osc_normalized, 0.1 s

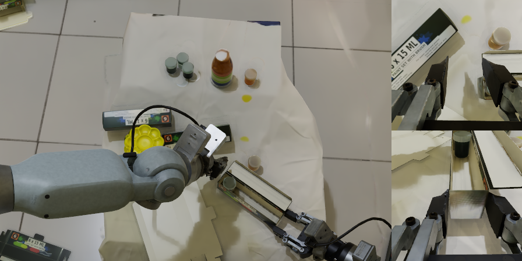R 433 -180 -26, 52 79 -33, 83 -55 -1, 36. L 552 -47 44, 47 -36 -81, -59 -81 1, 36. Camera 125 -22 1113, 41 3 -91, 7 -100 0

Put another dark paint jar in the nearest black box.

[0.000, 0.000, 0.000, 0.000, 0.000, 0.000, 0.29, 0.095, 0.058, 0.002, 0.014, 0.003, -0.020, 0.24]
